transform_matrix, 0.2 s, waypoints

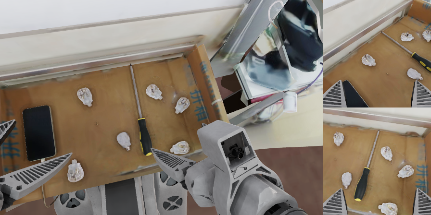R 446 -161 179, 44 12 -89, 26 -96 0, 119. L 493 127 177, 48 -40 -78, -64 -77 -1, 119. Camera 444 -53 588, 20 -19 -96, -18 -97 15
right matrix: 0.859 0.264 0.439 0.446 0.235 -0.965 0.118 -0.161 0.455 0.002 -0.891 0.179; gripper: 0.119
left matrix: 0.597 -0.640 0.484 0.493 -0.503 -0.769 -0.395 0.127 0.625 -0.007 -0.781 0.177; gripper: 0.119

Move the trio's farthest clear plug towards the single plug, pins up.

right matrix: 0.855 0.258 0.451 0.450 0.231 -0.966 0.115 -0.160 0.465 0.006 -0.885 0.184
left matrix: 0.603 -0.646 0.468 0.490 -0.513 -0.763 -0.393 0.124 0.611 -0.003 -0.791 0.173
